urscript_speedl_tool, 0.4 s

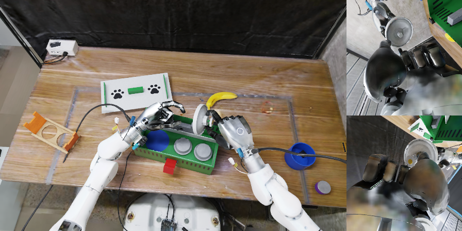R 121 780 380, -51 58 64, -2 73 -68, 31, tips -28 -141 239, -27 -183 241, -7 -144 142, 13 -146 137, 32 -150 128. L 26 773 391, 92 -22 -31, 34 9 94, 32, tips -34 148 232, -35 190 233, -12 153 144, 5 159 133, 24 162 123. Camera 1038, 0 89 46, 100 0 0

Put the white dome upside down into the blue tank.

speedl(in_tool([-0.049, -0.011, 0.001, 0.10, -0.17, -0.08]), a=5) # right
rq_move(255) # right
set_thumb([0.000, 0.000, 0.000]) # right
set_index([0.000, 0.000, 0.000]) # right
set_middle([0.000, 0.000, 0.000]) # right
set_ring([0.000, 0.000, 0.000]) # right
set_little([0.000, 0.000, 0.000]) # right
speedl(in_tool([0.001, 0.001, -0.001, 0.00, 0.00, 0.00]), a=5) # left
rq_move(173) # left
set_thumb([0.000, 0.000, 0.000]) # left
set_index([0.000, 0.000, 0.000]) # left
set_middle([0.000, 0.000, 0.000]) # left
set_ring([0.000, 0.000, 0.000]) # left
set_little([0.000, 0.000, 0.000]) # left
